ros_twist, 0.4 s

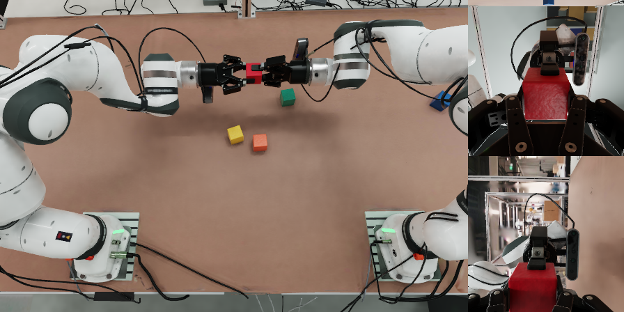R 498 -16 251, 2 100 0, 0 0 -100, 49. L 494 -7 251, -1 -100 0, 100 -1 0, 50. Camera -52 27 1031, 32 3 -95, -1 -100 -3

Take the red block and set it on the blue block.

right_twist: {linear: {x: -0.001, y: 0.001, z: 0.000}, angular: {x: 0.00, y: 0.00, z: 0.00}}
right_gripper: {position: 0.009}
left_twist: {linear: {x: 0.000, y: 0.000, z: 0.000}, angular: {x: 0.00, y: 0.00, z: 0.00}}
left_gripper: {position: 0.017}
